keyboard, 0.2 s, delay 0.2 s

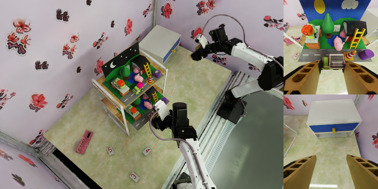R 324 828 807, -60 68 42, 58 1 81, 69. L 66 818 377, -55 59 58, 72 -1 69, 47. Camera 1024, 0 86 52, 100 0 0

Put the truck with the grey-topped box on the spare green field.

L> x11
